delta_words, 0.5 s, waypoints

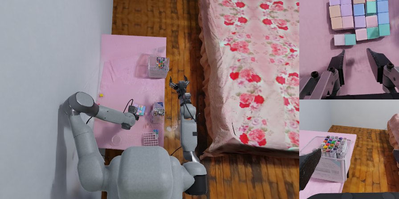R 219 1188 607, -12 25 96, 99 0 13, 100. L -95 1401 360, 7 95 31, 97 1 -25, 31. Camera 1448, 1 94 34, 100 -2 0

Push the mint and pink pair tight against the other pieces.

L right 2 down 16 tipaway 0 open 1
